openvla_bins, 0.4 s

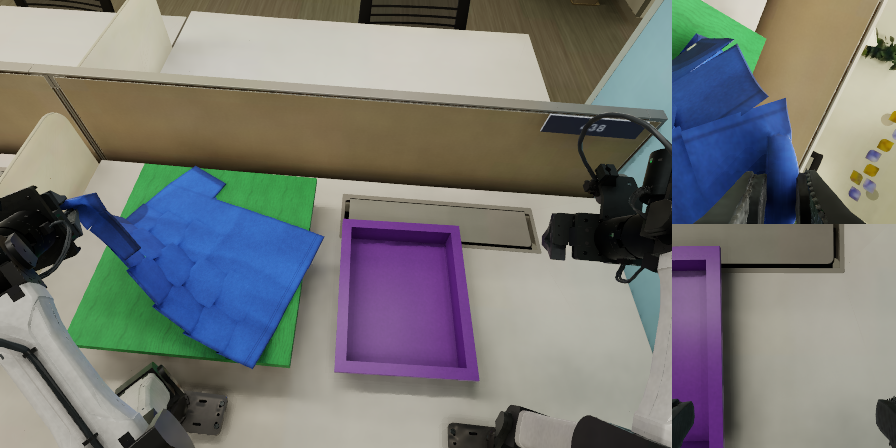R 385 29 643, 1 10 99, 100 9 -2, 81. L -407 -24 601, -15 -38 91, -33 -85 -41, 12. Camera 858, 3 -55 -84

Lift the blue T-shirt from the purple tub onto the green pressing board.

128 128 128 128 128 128 255 102 147 147 119 121 118 0
